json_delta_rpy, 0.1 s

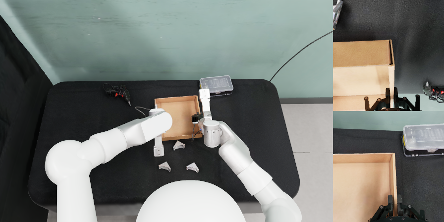R 619 -112 94, 71 6 -71, 8 -100 0, 8. L 605 84 90, 50 4 -87, -9 100 0, 6. Camera 36 39 1186, 48 0 -88, -1 -100 -1

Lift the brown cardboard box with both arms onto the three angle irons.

{"right": {"position": {"x": -8.6, "y": 0.0, "z": -0.2}, "rotation": {"roll": 0.2, "pitch": 0.0, "yaw": -0.3}, "grip": 0.00}, "left": {"position": {"x": -7.6, "y": 0.2, "z": 0.6}, "rotation": {"roll": 0.0, "pitch": 0.1, "yaw": -0.3}, "grip": 0.00}}
